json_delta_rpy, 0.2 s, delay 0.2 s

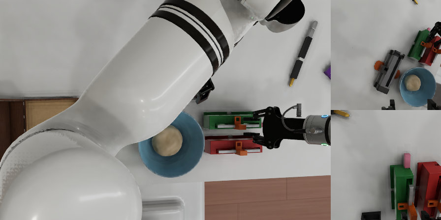R 264 -163 95, -1 49 -87, -100 -2 0, 27. L 355 45 285, -18 -10 -98, -86 -47 21, 58. Camera 303 205 854, 0 -22 -98, 1 -98 22

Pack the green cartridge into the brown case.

{"right": {"position": {"x": 0.2, "y": 2.6, "z": -3.1}, "grip": 0.48}, "left": {"grip": 1.00}}
